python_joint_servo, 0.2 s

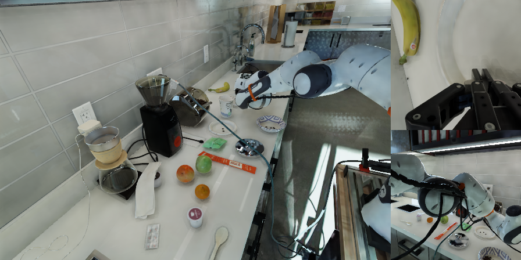R joints -43 76 0 -57 8 182 -110, 667 -639 33, 54 -52 -66, -61 30 -74, 8. Camera 303 535 593, 43 -72 -54, -88 -47 -7
arm.servo_j([-0.745, 1.326, 0.000, -1.000, 0.142, 3.180, -1.912])
arm.gripper.move(0.008)

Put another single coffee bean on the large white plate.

arm.servo_j([-0.745, 1.326, 0.000, -1.000, 0.142, 3.181, -1.912])
arm.gripper.move(0.023)
